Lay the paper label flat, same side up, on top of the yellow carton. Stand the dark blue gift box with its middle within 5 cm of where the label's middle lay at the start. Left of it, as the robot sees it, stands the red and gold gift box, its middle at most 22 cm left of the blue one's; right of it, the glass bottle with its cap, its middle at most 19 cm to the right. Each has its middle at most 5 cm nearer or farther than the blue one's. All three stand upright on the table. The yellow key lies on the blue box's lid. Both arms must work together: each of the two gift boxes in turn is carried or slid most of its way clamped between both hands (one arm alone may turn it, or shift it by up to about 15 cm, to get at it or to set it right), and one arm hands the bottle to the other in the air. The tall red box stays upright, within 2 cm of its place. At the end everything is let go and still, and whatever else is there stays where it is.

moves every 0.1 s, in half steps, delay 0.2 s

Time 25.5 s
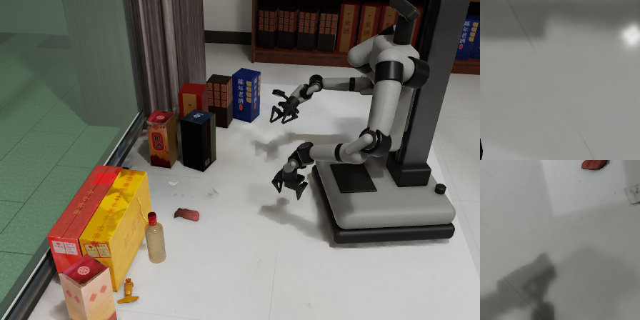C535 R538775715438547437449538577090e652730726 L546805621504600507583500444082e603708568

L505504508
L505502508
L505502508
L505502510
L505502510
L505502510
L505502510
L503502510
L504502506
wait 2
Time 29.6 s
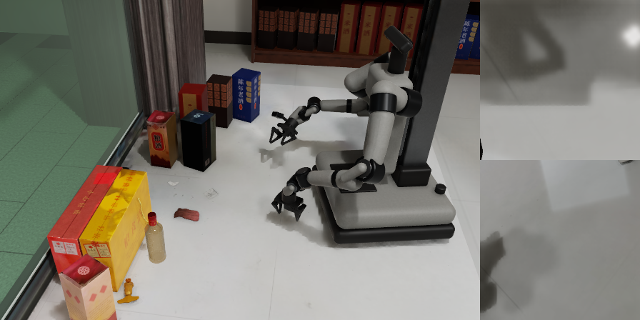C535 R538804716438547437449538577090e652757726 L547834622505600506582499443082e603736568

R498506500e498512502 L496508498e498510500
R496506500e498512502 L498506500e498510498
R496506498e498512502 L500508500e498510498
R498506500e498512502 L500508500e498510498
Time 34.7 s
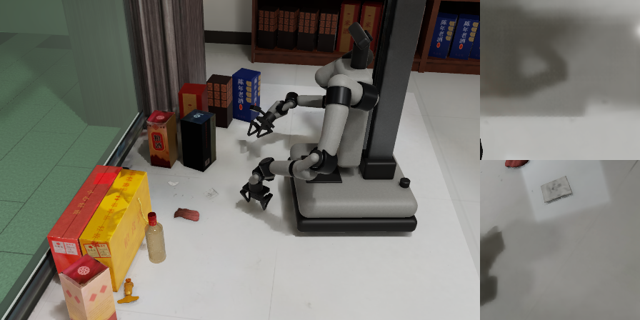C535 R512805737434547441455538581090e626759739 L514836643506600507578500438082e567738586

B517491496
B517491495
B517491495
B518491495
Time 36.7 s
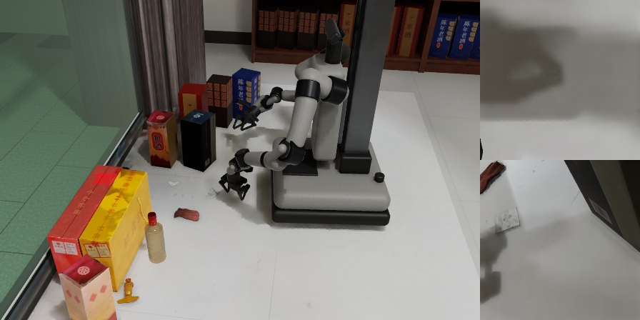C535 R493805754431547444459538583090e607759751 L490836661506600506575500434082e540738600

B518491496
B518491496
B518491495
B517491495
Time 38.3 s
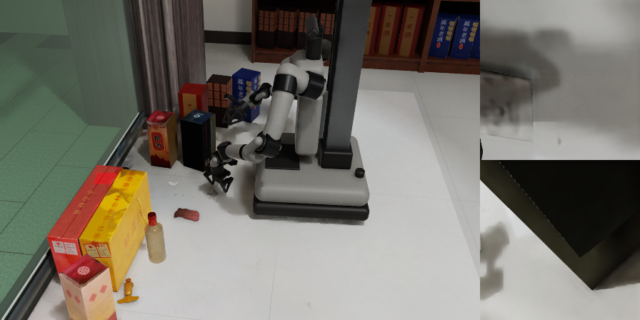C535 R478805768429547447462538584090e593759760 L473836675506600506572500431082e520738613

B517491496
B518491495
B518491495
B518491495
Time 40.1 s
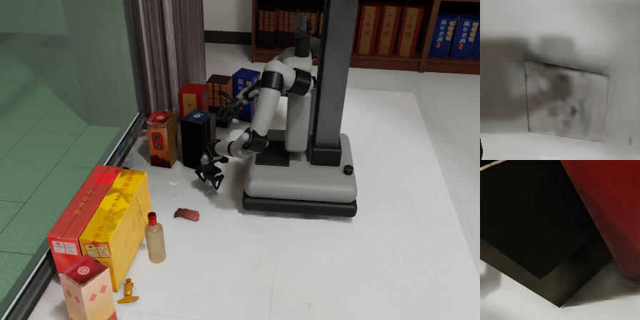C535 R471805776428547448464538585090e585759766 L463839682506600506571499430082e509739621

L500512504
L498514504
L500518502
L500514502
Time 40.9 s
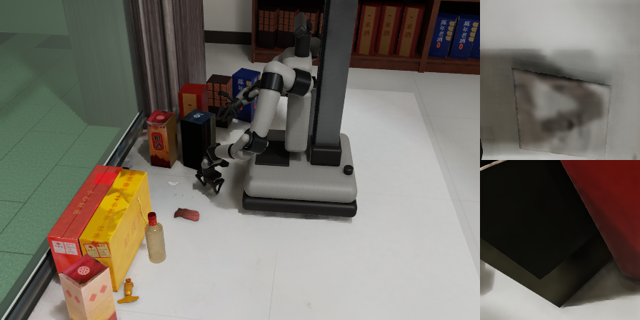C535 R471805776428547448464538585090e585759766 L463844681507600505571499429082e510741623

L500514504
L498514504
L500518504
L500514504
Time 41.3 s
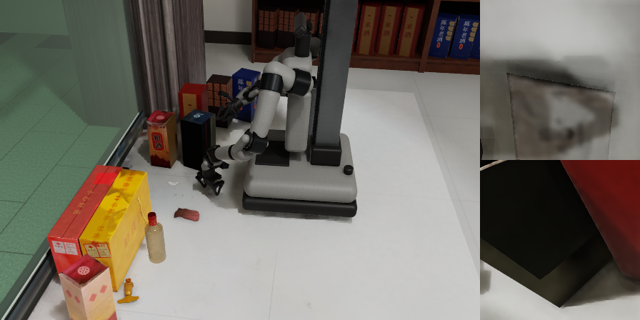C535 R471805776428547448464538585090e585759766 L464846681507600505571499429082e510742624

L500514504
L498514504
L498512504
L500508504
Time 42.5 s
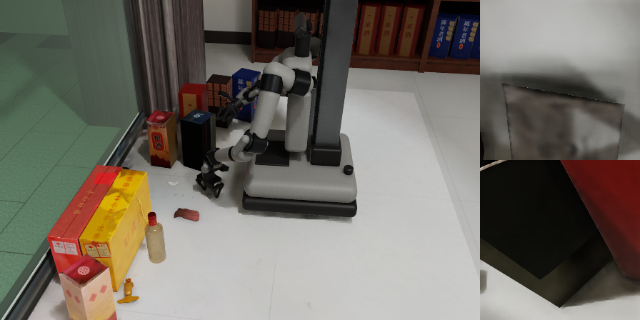C535 R471805775428547448464538585090e585759766 L463849681507600506571499429081e510744626

L500508498
L500506500
L502506500
L502506500
L502506500
L502504500
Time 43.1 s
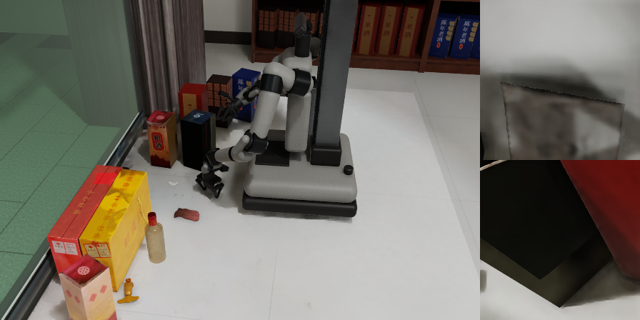C535 R471805776428547448464538585090e585759766 L463849681506600506571500429081e510744626

L502504500
L502504500
L500504502
L500504502500502500495
L502506500500502500495
L502506500500502500492
L502506500500500500492
L502504500500500500492
L502504502500500500492
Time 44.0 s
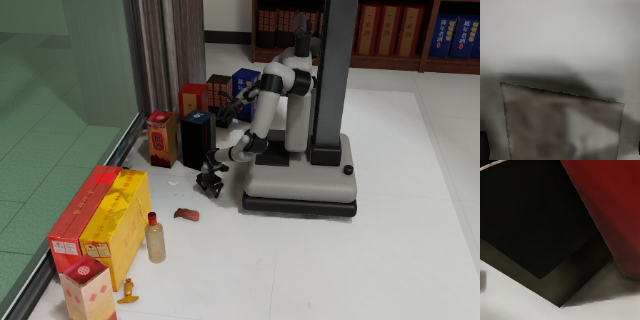C535 R471805775428547448464538585090e585759766 L463849681506600506570500429070e510744626

L500504502500500500492
L500504502500500500492
L500504500500500500492
L502504500500500500492
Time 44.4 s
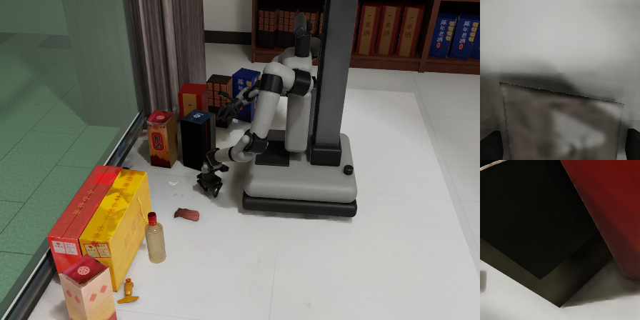C535 R471805775428547448464538585090e585759766 L463849681506600506570500429059e510744626

L502504500500500500492
L500504502500500500492
L500504502500500500495
L502504504500500500495
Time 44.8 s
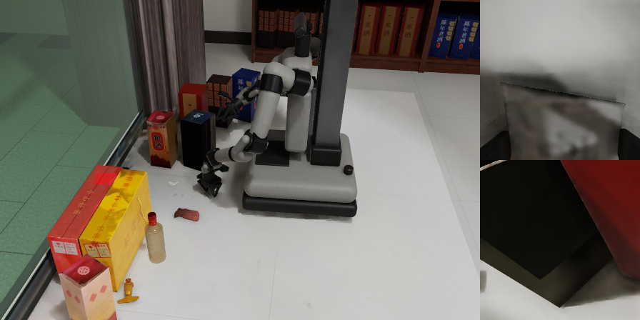C535 R471805775428547448464538585090e585759766 L463849681506600506570500429053e510744626

L502504500500500500506
hold
L500504502
L500504502
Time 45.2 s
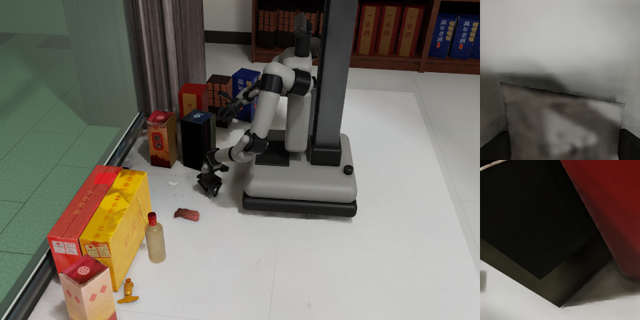C535 R471805775428547448464538585090e585759766 L463849681506600506570500429053e510744626

L500504502
L502504502
L500504502
L500504502
L502504502
L502504500
L500504500
L500504502506500495500
R500504500 L500504504511500491500
R500506500 L500506500518500482500
R500506500 L502506500522500477500
R500506500 L502506500521500475500
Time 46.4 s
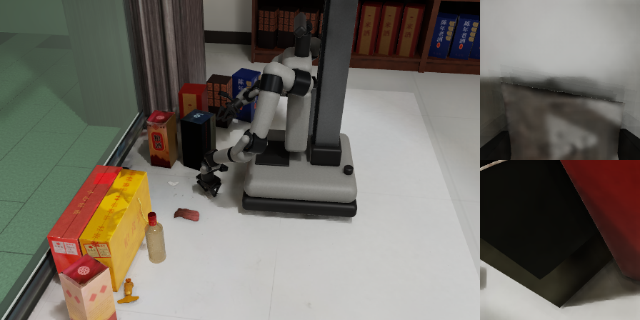C535 R471805775428547448464538585090e585759766 L463849681513598513570500428053e509744627

R500506502 L504506502521500475500
R500506500 L504508502514500482500
R498506500 L506508501509500489500
R498504496500498502500 L502488500503498494500
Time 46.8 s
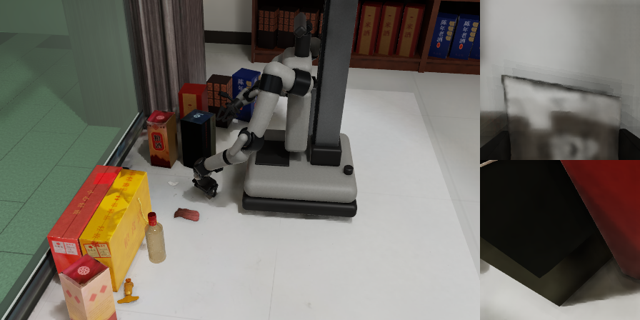C535 R471806776428547448464539585090e585759766 L462849681527592529570501429053e506744631

R499500494501496506500 L504474500
R500494486501490510500 L483438490498488500500
R504494479501486510500 L459412475494474503500
R504494479501488508500 L433398459490460503500
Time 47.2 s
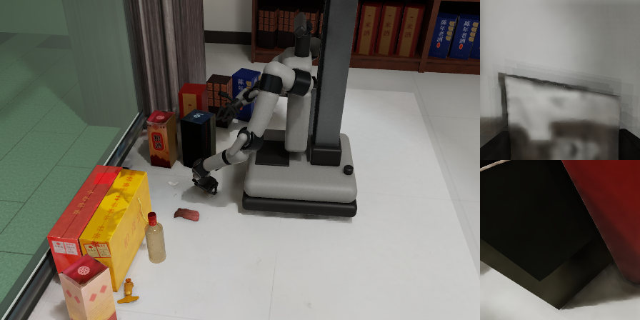C535 R470805775428545447461537585090e585759766 L463845682529590532572501431053e506743629

R506494481499488508500 L422404453488450501500
R508494481499488508500 L418410453490444503500
R506494483499490508500e505506491 L415412457492440503500
R508494485499492506500e505508489 L412414456494440505500
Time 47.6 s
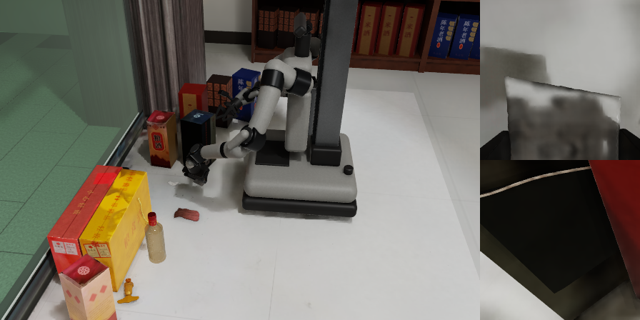C535 R470802771429539441451534581090e585759766 L449824676516592534592498461053e507732616

R507492487497492508500 L410410454495442509500
R507490487497492508500 L416410451497444510500
R505488489497492508500 L420410449501444510500
R507490489497494506500 L423412444504444514500
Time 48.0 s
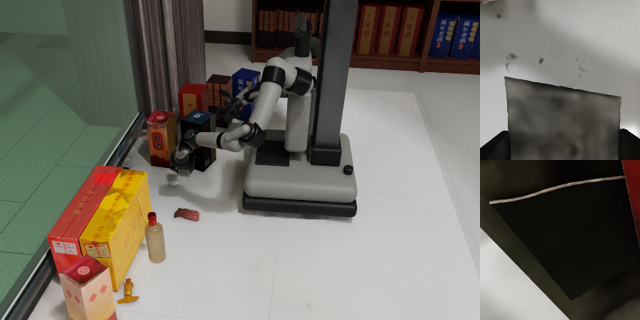C535 R471800769431536437446532578090e586759765 L434808668500594535600501498053e507726611

R507488491497494506500 L425412442504446516500
R507486491495494509500 L430418438506446513500
R505482489495494509500 L432422433508442513500
R505482491495494509500 L434434431508438513500
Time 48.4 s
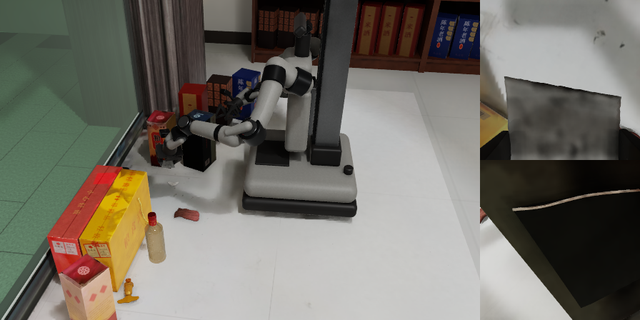C535 R472797767433531433441531574090e586759765 L416787655474591532590511543053e506722608

R505482491495494509500 L442452436511438509500
R503482490495496511500e500510484 L452470447515440506500
R501482492495496511500e500512482 L452478447515438506500
R499480490495496511500 L454488447517436504500
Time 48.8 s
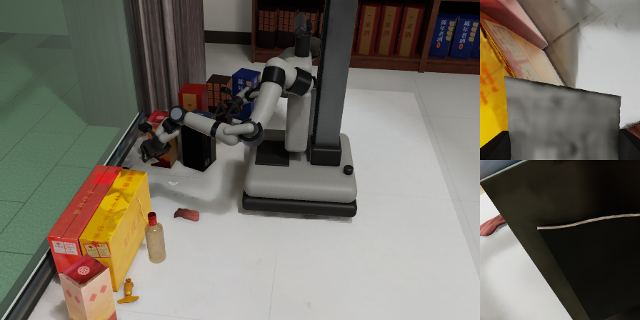C535 R472794765433525430437530571090e587759764 L402773639453586520560515579053e505725611

R497478494497496510500 L456494453519438504500
R497474494497496512500 L459504456517442504500
R497470492497496512500 L459512460517444504500
R495466491496496515500 L462526468515450504500
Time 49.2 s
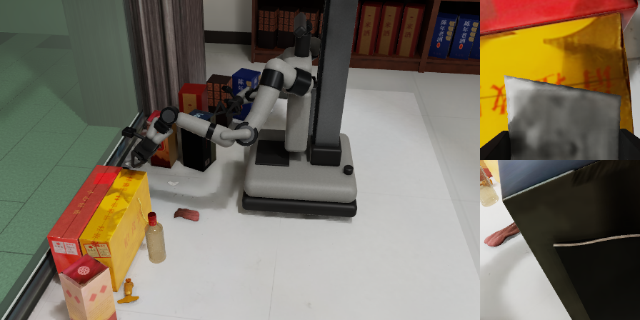C535 R473791764434520428434529569090e586760762 L394770626444582505522509597053e500732621

R493464491496496517500 L461530478511458505500
R491466493496498517500 L471540493508474503500
R491466493496498517500e492514483 L480544504506486503500
R493474493497498512500 L489534505502494502500
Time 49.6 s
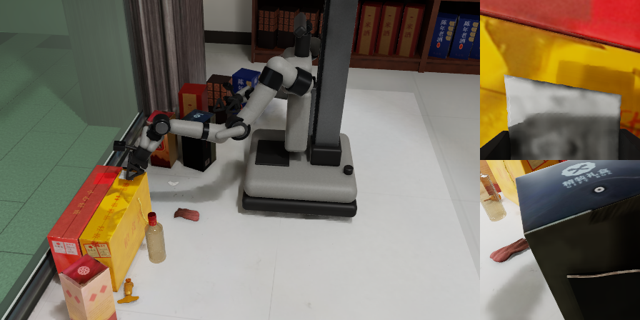C535 R471785762433512427430524567090e586761760 L387777616443582491485500599053e493732635

R496484496499500508500 L494524505
R498490498 L493508507
R498494500 L493498505
L495496507
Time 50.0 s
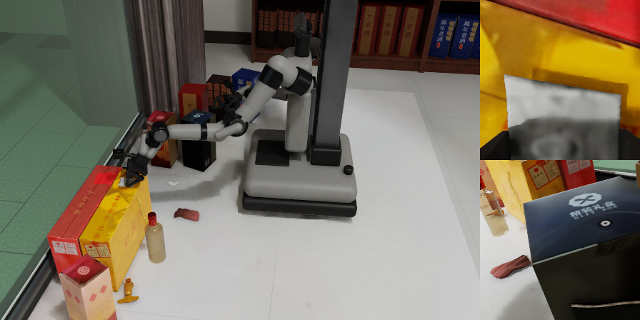C535 R470781761433507426429522567090e585763759 L386783615443582490482500598053e492731638

L495498507
L497500506
L497500506
L497500506
L497500506
L497500506
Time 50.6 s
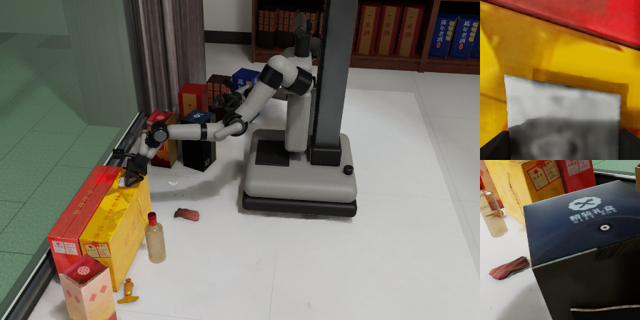C535 R470781762433507426429521567090e585763759 L386783615443582490482500598053e492730638

L496500504
hold
hold
hold
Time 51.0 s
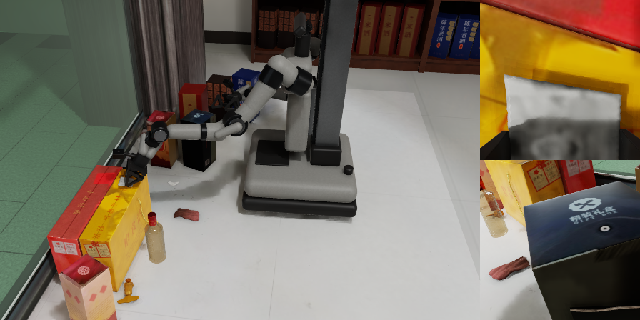C535 R470781762433507426429521567090e585763758 L386783616443581490483500598053e492730638

hold
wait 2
L500502500500500502522
L500502500500500502522
L500504500500500500515
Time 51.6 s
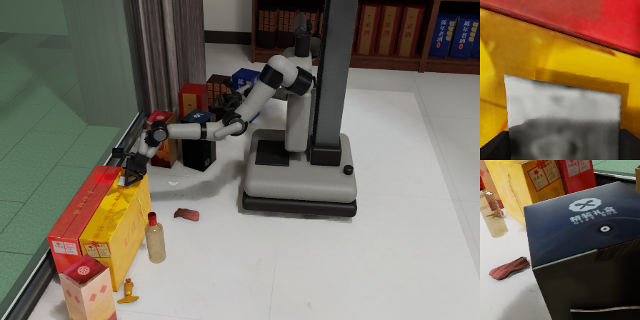C535 R470781762433507426428521567090e585763758 L385782616442581490483499598060e491730638

L502508500
L502506500
hold
hold
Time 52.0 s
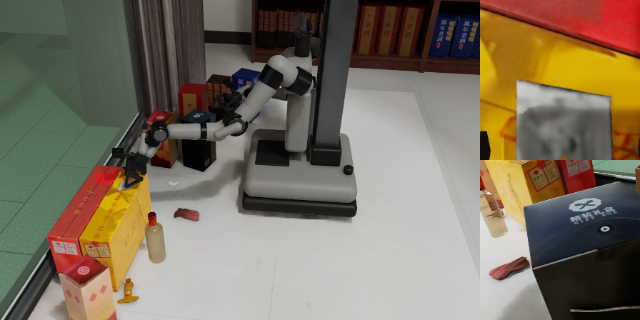C535 R470780762433507426428521567090e585763758 L385782616442581490482499598074e492731638

L502504500
L502504500
L508488503502502500500
L513472509
L530458537510518501494
L548458563518534500494
L552488583524548501488
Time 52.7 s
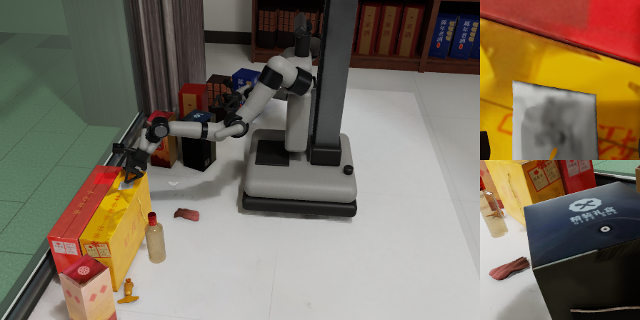C535 R470780762433507426428521567090e585763758 L387774620440580496487496599073e494734636

L549516593528552501492
L554536602532554496487
L553534607532552494492
L549526613530548495488
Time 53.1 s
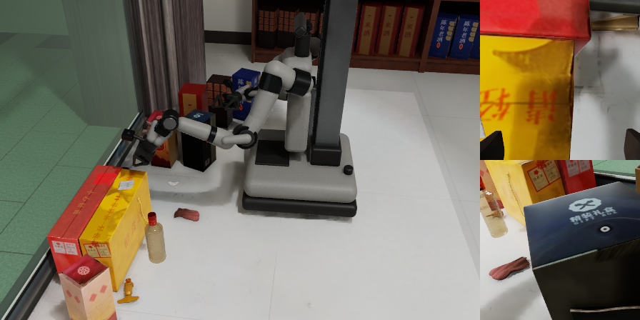C535 R470780762433507426428521567090e585763758 L396773641445576534524475594056e501740628

L552522617530544495493e511498477
L554522621529538493489e507502489
L557524614527534489493
L558520616525534487489
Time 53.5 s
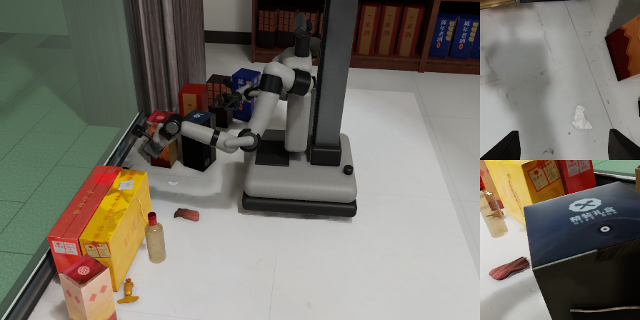C535 R470780762433507426428521567090e585763759 L405776663461568562548458577042e504740624

L558516622527536487493
L557506628529540489487
L555498625529542491491
L556496618527544493485
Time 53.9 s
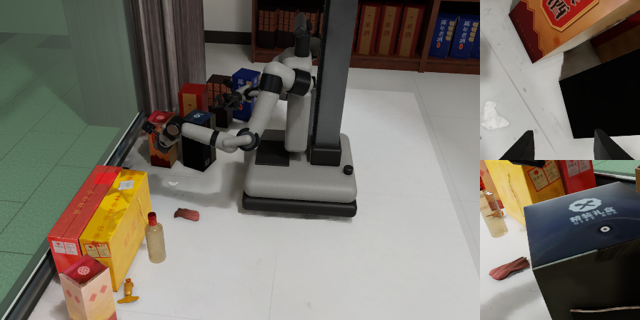C535 R470780762433507426428521567090e585763759 L418780690488555583561439550025e502740627

L558496616525546493490
L550494601523542493491
L542490588520536496500
L529492559514526498494
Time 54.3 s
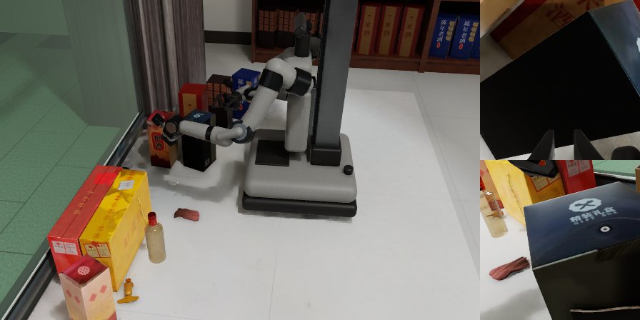C535 R470780762433507426428521567090e585763759 L430781713519539590568428517006e497736635

L521494542510520499500
L512500519506510499500
L505500507
hold
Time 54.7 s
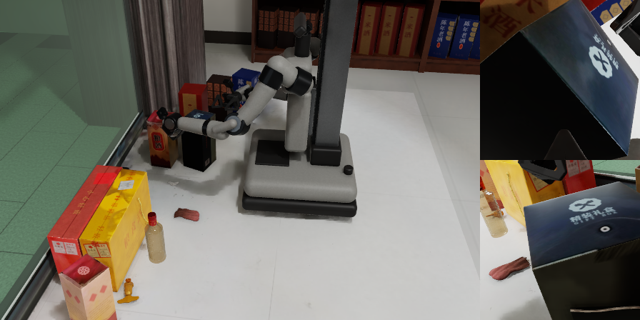C535 R470780762433507426428521567090e585763759 L434779722531532590569427503000e493733642

L504502500
L504502502
L504504500
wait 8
R502502496 L503510506
R501502494 L505518509
R496512484 L513534523
R491524475 L518552534
R482538466 L520552536
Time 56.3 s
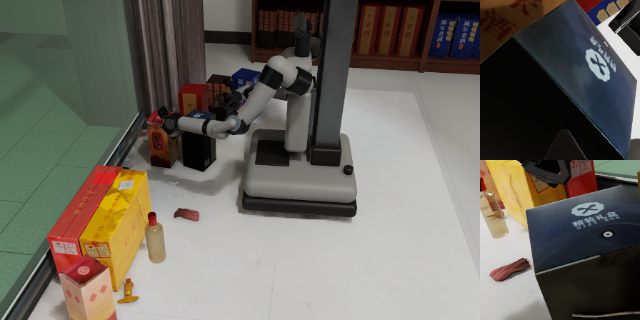C535 R470780761433506426428520566090e585763758 L435781724532531590569428501000e493734644

R472548469 L518540532
R471542475 L511524525
R475528479 L508518519
R482516486 L506514513
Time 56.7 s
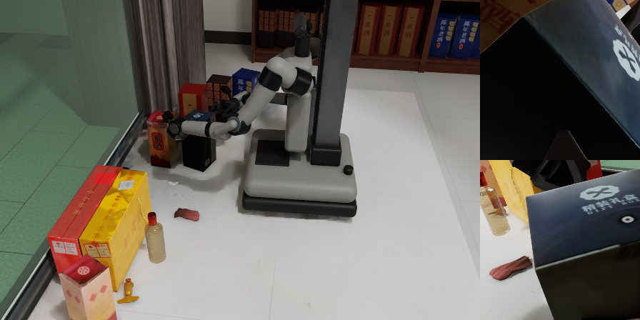C535 R466787753434506425427521565090e583764757 L438788730532531589569427500000e494737648

R489514489 L503512510
R491508493 L508504517500500498500
R493504491500500500500 L513498529504502498500
R493500491 L518494538506504497500
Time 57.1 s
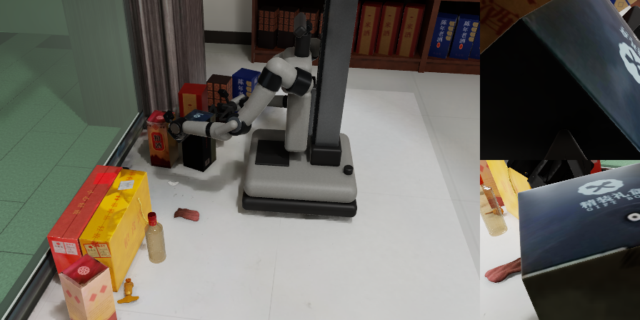C535 R464788750434506425427520566090e581765756 L439789731532531590569427501000e495737649

R492498487498498500500 L523492544508504497500
R492496481 L526490549508504497500
R491492477496496502500 L532488553510506497500
R493494477 L534490550509508495500
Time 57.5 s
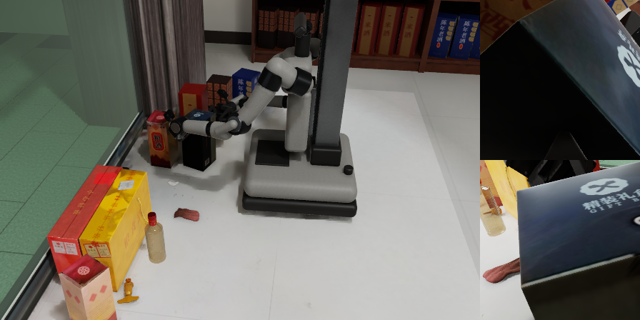C535 R463788750433506426428520566090e580765756 L439788733532530590569427500000e495738650

R495494476496496502500 L533492547509508495500
R495496476496496502500 L535492546509508495500
R495496476496494500500 L535492544507508495500
R495496476496494500500 L535492544507508495500
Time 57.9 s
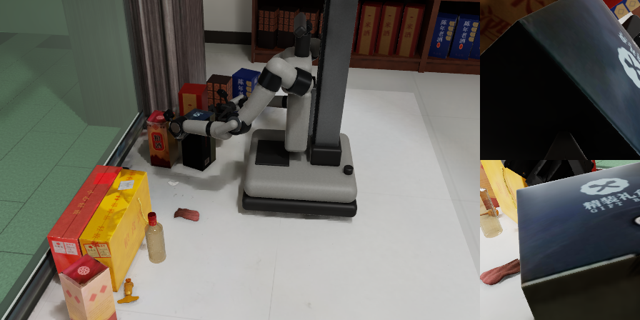C535 R463788750433506426428520567090e580765756 L438788734531530590569427501000e495738650

R495496476496494500500 L535492546507508495500
R497496476498494502500 L535492544509508495500
R497496476496494502500 L537492544509508495500
R493488475496494502500 L534484551510510497500
R489480475497494506500 L533476557512510497500
R489472473497494506500 L532466555514510496500
R489466471497492506500 L535458556514510496500
R492456463497490506500 L537448546514508496500
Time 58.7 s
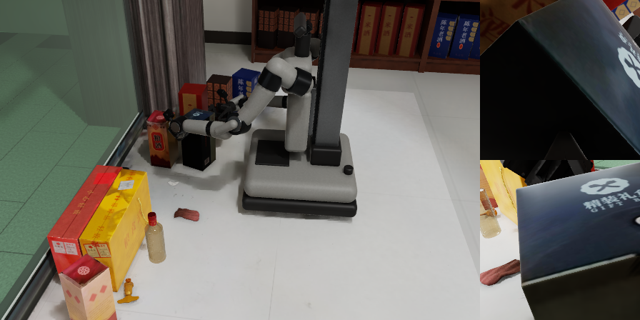C535 R462788751432506427429519567090e580765756 L438788734530530590569428501000e495738650

R495446452497486508500 L540440534516508496500
R496442434495482509500 L539442510516504496500
R499446424495478509500 L541450493516500496500
R501456407493474507500 L543460471515494494500
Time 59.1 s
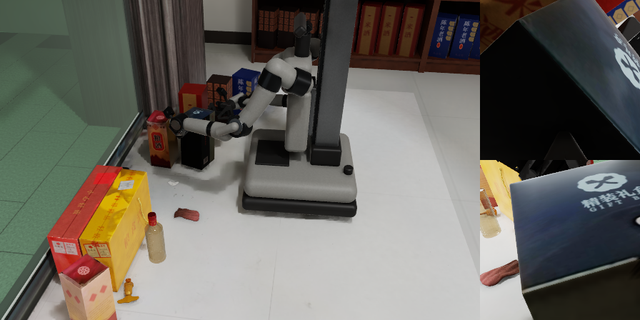C535 R462785749433508426428519567090e580765756 L439783732528531591570429503000e498740644

R502460399493472507500 L543468459513492492500
R502464395495470507500 L543474451511490495500
R502464397495470509500 L541476451514490496500
R504466397495470509500 L540480449514490496500
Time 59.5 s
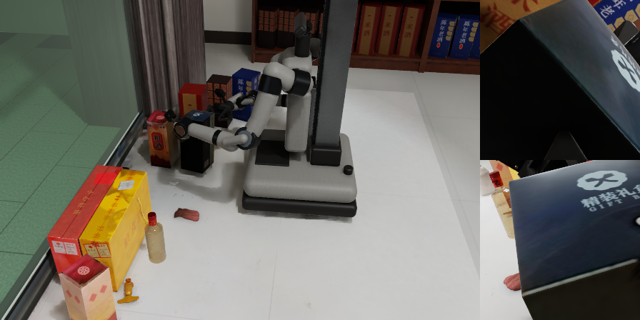C535 R462783738441507420422521559090e580765757 L441780719519530593569428510000e505745633

R508468396493470507500 L542484449511488495500
R512468398493470507500 L544484446511488495500
R516468399493470507500 L544484448512490497500
R521468401493470507500 L548486448512490497500
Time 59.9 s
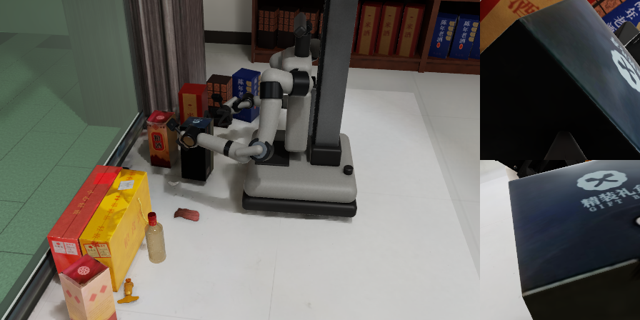C535 R462783722454507412414521547090e576765759 L444780699503530595566428520000e519750619

R525468402493470507500 L550486448510488497500
R533470403493470505500 L558490449510488497500
R537472407493472505500 L563492450510490497500
R544474414493474505500 L565492456510492497500
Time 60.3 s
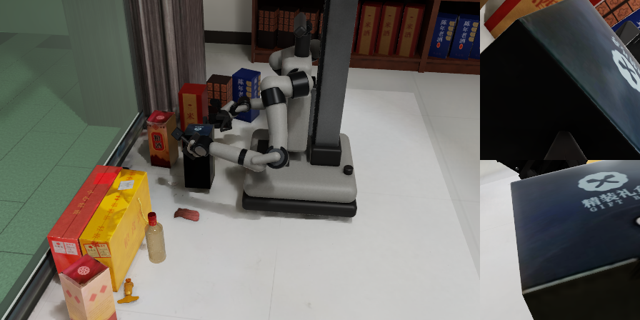C535 R465782707466506406408520534090e573765759 L450780682491530595563428529000e534753611

R547474420490476503500e497498508 L566494464510494497500
R544478430491480505500e499498508 L561498475508496497500
R539482435491482505500 L556500481510496499500
R530488444493486505500 L547502492512500501500
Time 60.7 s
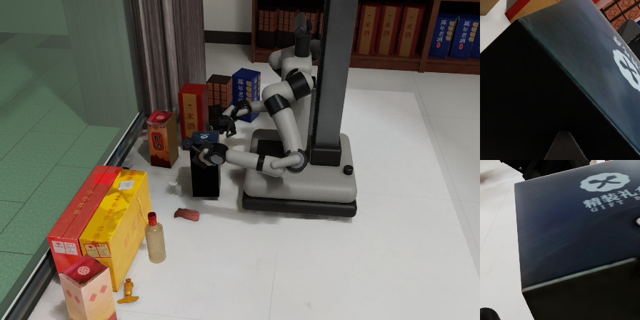C535 R473783695478506403405522522090e572765760 L459782668481532593559428537000e550753607

R526496451493488505500 L540504501512502501500
R518498462491492505500 L532506512512504499500
R514496466490492503500 L522504520510504501500
R515492470490492503500 L517500522510506501500
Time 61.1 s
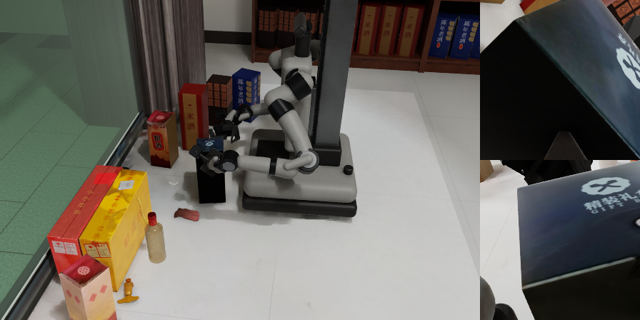C535 R476787689483507402404521518090e572765760 L465787662477532592557428539000e558754607

R517496472492492501500 L517502522510506499500
R519500474494492499500 L519504524508506497500
R522506477496492496500 L521506524507506495500
R522504477496492496500 L521506524507506495500
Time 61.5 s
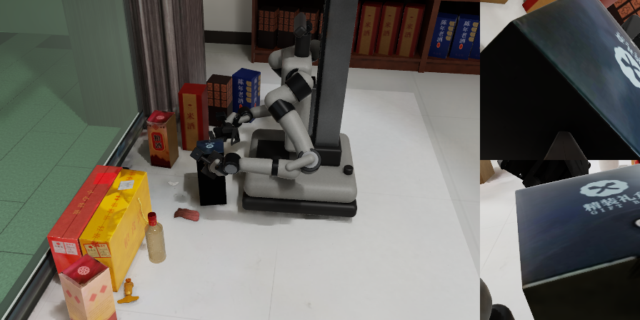C535 R476788689483505402404520518090e571765759 L465787662476531592558428539000e559754607

R522500477496494496500 L521504526507506495500
R520500478496494498500 L521504526506506495500
R518500478496494496500 L521504526506506495500
R518500478496494496500 L521504526506506495500
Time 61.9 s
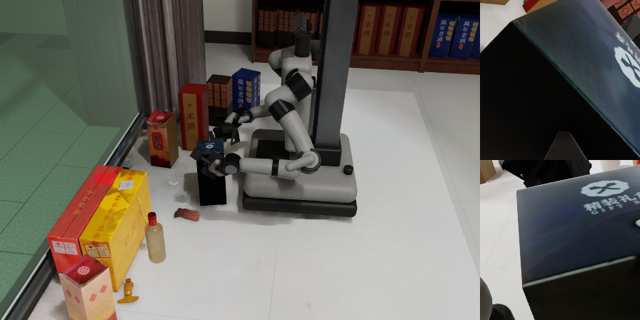C535 R476788689483505402404520517090e571765759 L465787661476530592558428539000e560754607

R518500478496494496500 L521504526506506495500
R518500478496494496500 L521504526506506495500
R518500478496494496500 L521504526506506495500
R514502482496494498500 L516504520506506495500
R513504486498496498500 L514504517504504498500
R509504489 L510502513
R507508493498498498500 L507502509504502498500
R505508506 L506500495502502498500
R500508520500500498500 L502498480500500500500
R501492540 L506478461
